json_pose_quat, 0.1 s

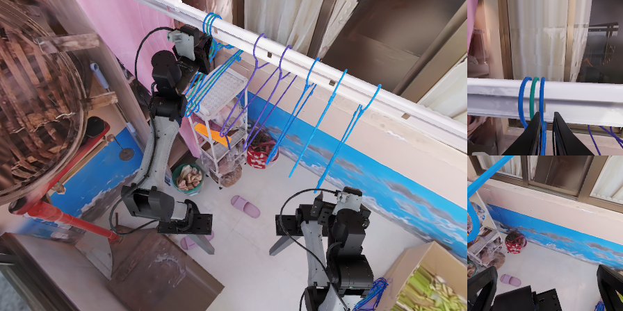R 25 -277 1312, 84 -28 -47, -27 -96 9, 98. L 414 115 1561, 87 -46 16, -47 -88 1, 14. Camera -199 15 2034, 45 3 -89, 2 -100 -2
{"right": {"position": [0.025, -0.277, 1.312], "rotation": [0.111, 0.852, -0.093, 0.504], "gripper": 0.098}, "left": {"position": [0.414, 0.115, 1.561], "rotation": [0.187, 0.631, -0.151, 0.738], "gripper": 0.014}}

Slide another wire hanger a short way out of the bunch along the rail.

{"left": {"position": [0.416, 0.117, 1.562], "rotation": [0.188, 0.631, -0.154, 0.737]}}
